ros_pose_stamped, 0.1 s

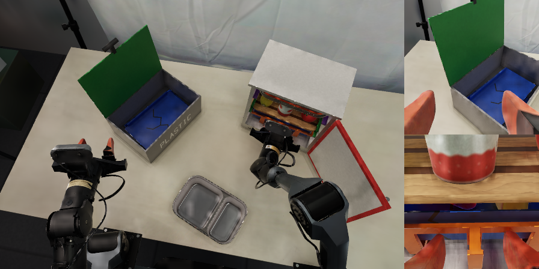R 465 -151 74, 88 -23 -41, -25 -97 1, 54. L 216 337 313, 91 18 -38, 19 -98 -2, 59. Camera -19 33 970, 42 7 -90, 17 -99 0
right_pose: {position: {x: 0.4650, y: -0.1514, z: 0.0740}, orientation: {x: 0.832, y: -0.104, z: 0.540, w: 0.073}}
right_gripper: {position: 0.0535}
left_pose: {position: {x: 0.2158, y: 0.3373, z: 0.3129}, orientation: {x: -0.828, y: -0.075, z: -0.553, w: 0.060}}
left_gripper: {position: 0.0594}

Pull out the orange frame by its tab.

right_pose: {position: {x: 0.4659, y: -0.1516, z: 0.0722}, orientation: {x: 0.834, y: -0.104, z: 0.537, w: 0.066}}
right_gripper: {position: 0.0527}
left_pose: {position: {x: 0.2158, y: 0.3375, z: 0.3128}, orientation: {x: -0.828, y: -0.076, z: -0.553, w: 0.060}}
left_gripper: {position: 0.0589}
